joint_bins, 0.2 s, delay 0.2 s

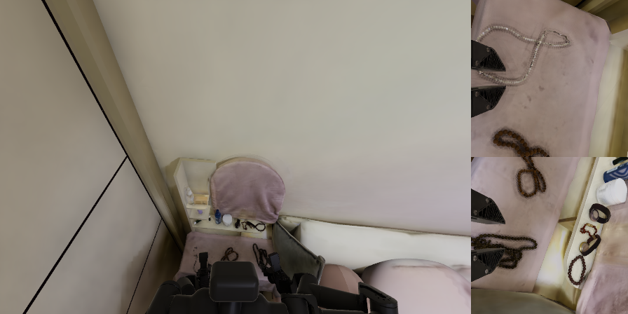R joints 0 -94 49 -155 -77 8 -45, 285 -185 155, 61 27 -75, 41 -91 0, 33. L joints 30 24 -18 -140 63 47 71, 256 157 39, 51 10 -86, 21 -98 1, 21. Camera -56 3 1339, 69 3 -72, 8 -100 4

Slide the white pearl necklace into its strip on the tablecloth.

128 128 128 128 128 128 128 80 128 134 128 129 124 126 118 52
